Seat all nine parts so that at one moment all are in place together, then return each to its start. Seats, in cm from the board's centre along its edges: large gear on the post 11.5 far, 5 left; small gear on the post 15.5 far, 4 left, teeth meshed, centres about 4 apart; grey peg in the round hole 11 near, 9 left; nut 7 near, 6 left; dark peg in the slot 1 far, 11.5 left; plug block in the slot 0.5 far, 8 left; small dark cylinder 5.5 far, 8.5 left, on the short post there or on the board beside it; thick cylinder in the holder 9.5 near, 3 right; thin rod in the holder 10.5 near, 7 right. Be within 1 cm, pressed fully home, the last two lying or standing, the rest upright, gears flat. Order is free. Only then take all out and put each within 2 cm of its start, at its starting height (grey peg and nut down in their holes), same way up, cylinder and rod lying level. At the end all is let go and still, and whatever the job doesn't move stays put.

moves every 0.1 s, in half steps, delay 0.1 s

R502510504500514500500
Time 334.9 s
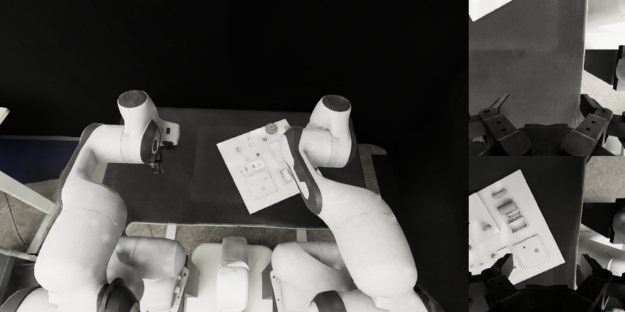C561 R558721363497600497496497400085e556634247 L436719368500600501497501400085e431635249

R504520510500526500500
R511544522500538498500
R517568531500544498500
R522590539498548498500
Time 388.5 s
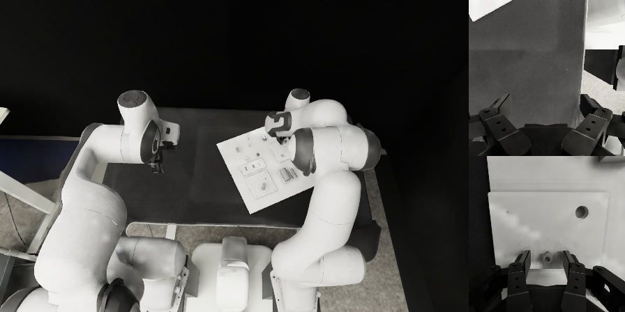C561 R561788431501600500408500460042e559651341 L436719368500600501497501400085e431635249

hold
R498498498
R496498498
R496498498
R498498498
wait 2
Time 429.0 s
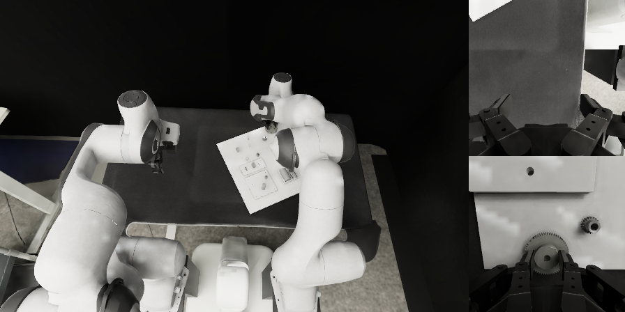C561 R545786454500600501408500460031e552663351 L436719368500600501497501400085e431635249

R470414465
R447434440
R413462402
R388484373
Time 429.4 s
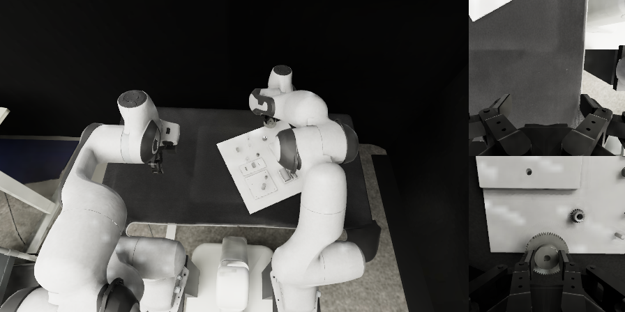C561 R540777452498600501409499458031e550658347 L436719368500600501497501400085e431635249

R380498361498504496490
R382504359498504496490
R413506382500506496490
R444508406500506496490
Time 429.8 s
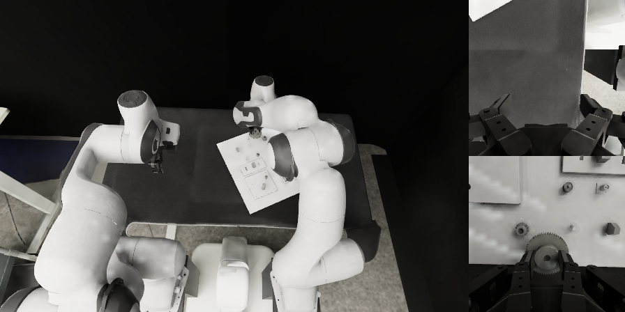C561 R519780436498600500410498457031e544652341 L436719368500600501497501400085e431635249

R481504441502506496490
R504502466502506496490
R515500479502508496490
R515498485500508496490
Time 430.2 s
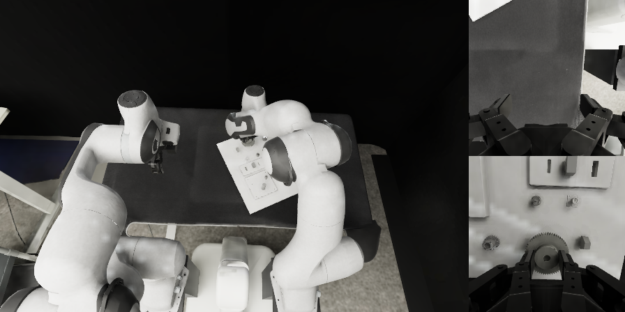C561 R515782430498600500410498457031e542650339 L436719368500600501497501400085e431635249

R513496487500508496490
R511498487500506496490
R511500487500506496490
R511500487500506496490
R512502489502506496490
R512502489502506496490
R512502489502506496490
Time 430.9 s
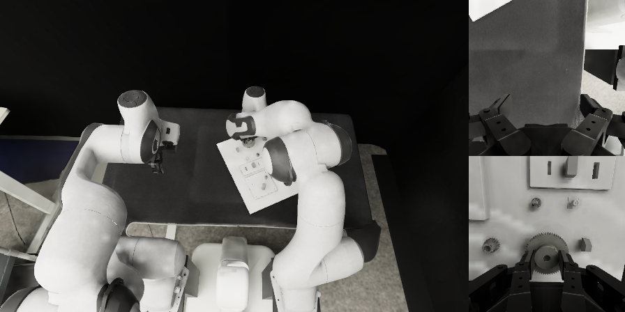C561 R516783430498600500410498457031e542650339 L436719368500600501497501400085e431635249

R512502489500506496490
R510502492500506496490
R510502492500506496490
R510502492500506496490
R510504492500506496490
R510504492500506496490
R510504492500506496490
R510504494500506496490
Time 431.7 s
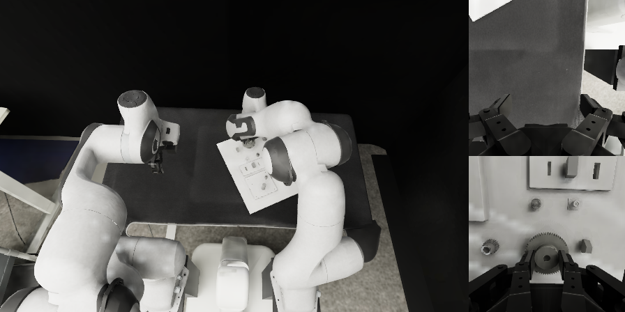C561 R516784429498600500410498457031e542650339 L436719368500600501497501400085e431635249

R510502494502506496490
R510502494502506496490
R508502494
R504500496
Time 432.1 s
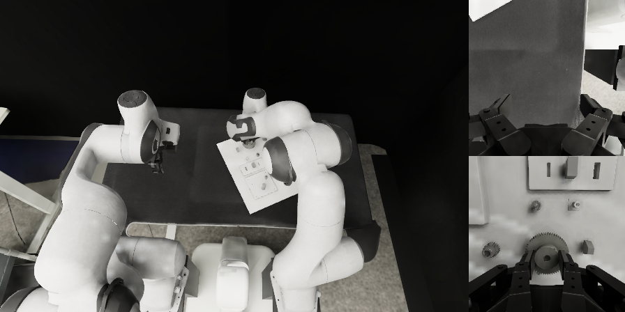C561 R517784429498600500408498460031e542650339 L436719368500600501497501400085e431635249

R504500494
R504502494
R504502494
R504502494
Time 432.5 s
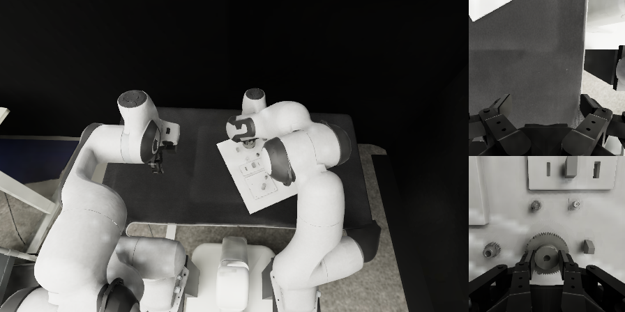C561 R517784429500600501408500460031e542650339 L436719368500600501497501400085e431635249

R504502494
R504504496
R502504496
R502504498
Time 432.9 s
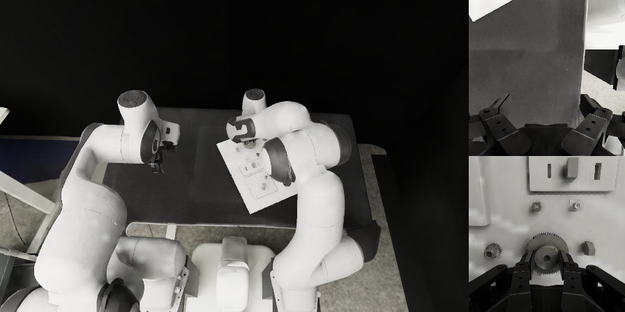C561 R517784428500600501408500460031e542650338 L436719368500600501497501400085e431635249

R502504498
R502504498
R502504498
R502504498
R500504498
R500504498
R500504498
R502504496
R504504494
R504504494
R504502496
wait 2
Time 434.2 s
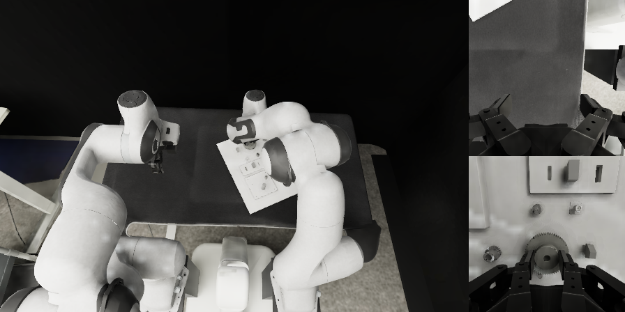C561 R517785428500600501408500460031e542650338 L436719368500600501497501400085e431635249

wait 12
R500502500496498498490
R498508502
R498512502
R498518502
R498522502
R498524502
R498526502
R498530502
R498532502
R498534502
R498536502
R498536502
R498534502
R498532502
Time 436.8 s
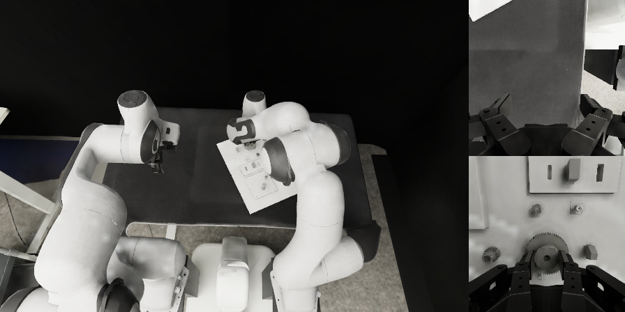C561 R517786428500600501408500460031e542651339 L436719368500600501497501400085e431635249

R498528502
R498528502
R498526502
R498526502
R498526502
R498526502
R498516502496480498490
R498504502496462498490
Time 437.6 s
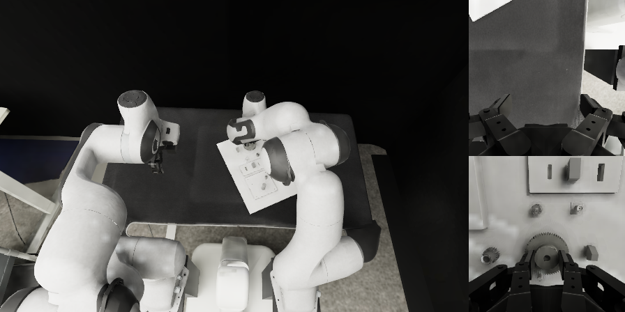C561 R517786428500600501409501459031e542651339 L436719368500600501497501400085e431635249

R498508502496466498490
R498512502496478500490
R498514502496506500490
R498516502496528500490
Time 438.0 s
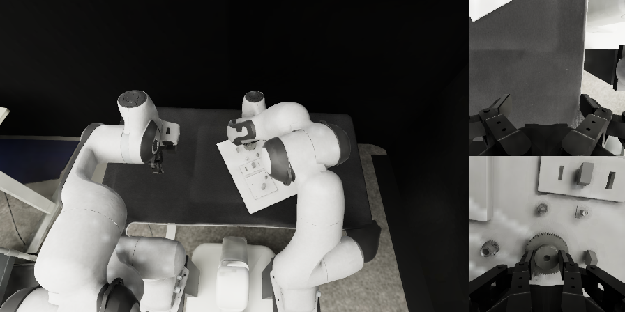C561 R517786428501600501414501449031e542651339 L436719368500600501497501400085e431635249

R498520502496528500490
R498522502496520500490
R498528502496512500490
R498536502496508500490
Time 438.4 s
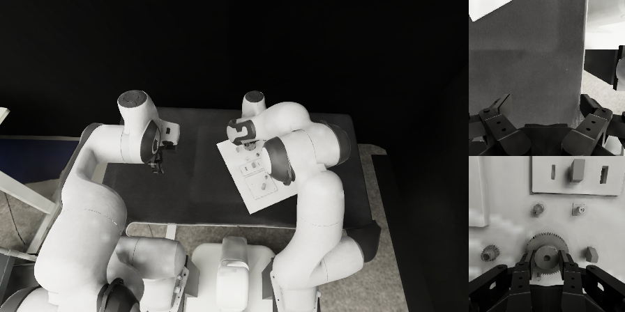C561 R517786428501600501410501457031e542651339 L436719368500600501497501400085e431635249

R498536502496506500490
R498536502496506500490
R498534502496506500490
R498532502496506500490
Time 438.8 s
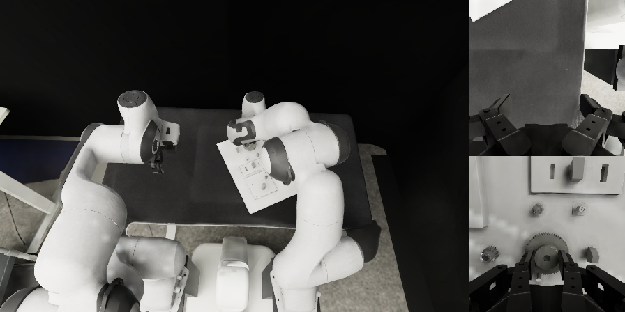C561 R517787428501600501409501458031e542651340 L436719368500600501497501400085e431635249

R498528502496504500490
R498528502496504500490
R498528502496504500490
R498528502496504500490
R498518502496486500490
R498508502496468500490
R498510502496470500490
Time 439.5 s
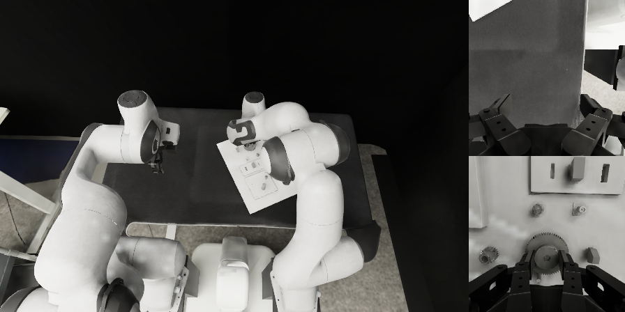C561 R517788428501600501412501452031e542652340 L436719368500600501497501400085e431635249

R498512502496480500490
R498524502496508500490
R498538502496528500490
R498538502496528500490
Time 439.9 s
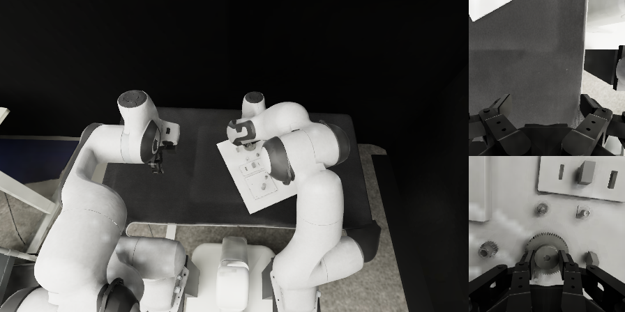C561 R517788428501600501413501451031e542652340 L436719368500600501497501400085e431635249

R498536502496520500490
R498534502496512500490
R498530502496508500490
R498528502496506500490
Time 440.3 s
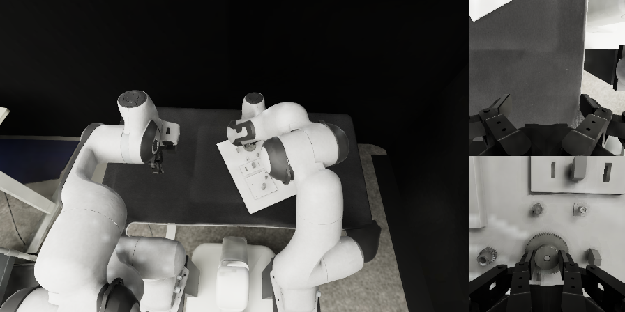C561 R517789428501600501410501457031e541652340 L436719368500600501497501400085e431635249

R498528502496506500490
R498528502496506500490
R498528502496506500490
R500514500496506500490
R500502500496506500490
R500502500496506500528
R500502500496506500528
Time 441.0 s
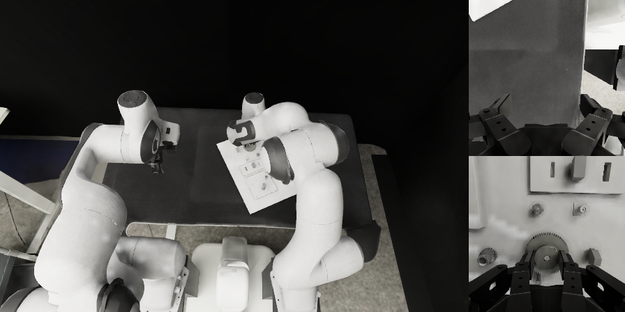C561 R518789428501600500409501457035e542652340 L436719368500600501497501400085e431635249

R500502500496506500528
R496500504498504502520
R485496513504504504507
R479496515
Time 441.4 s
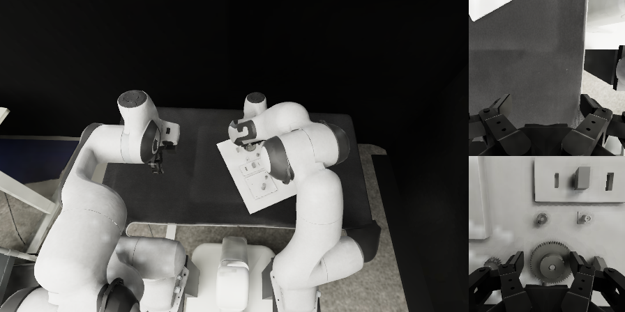C561 R520790426502600497408500460059e541652340 L436719368500600501497501400085e431635249

R479496515
R487496515
R495498514
R500500510
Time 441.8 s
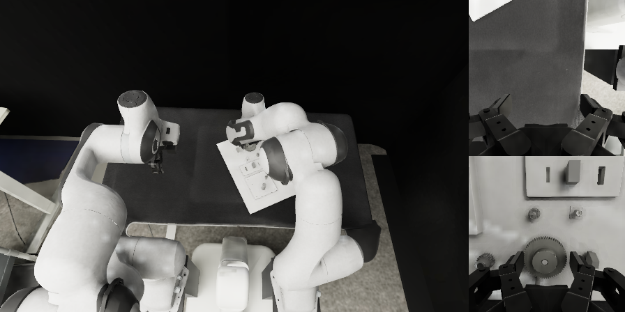C561 R517789427501600499409500460059e541652340 L436719368500600501497501400085e431635249

R504502508
R502504504
R500486502
R500470500
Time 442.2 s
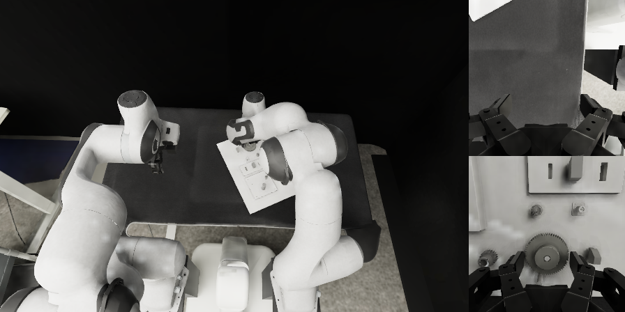C561 R518788428501600499408500460059e541652340 L436719368500600501497501400085e431635249

R506454504
R512440501
R559454521498500500483
R604472539498498500483
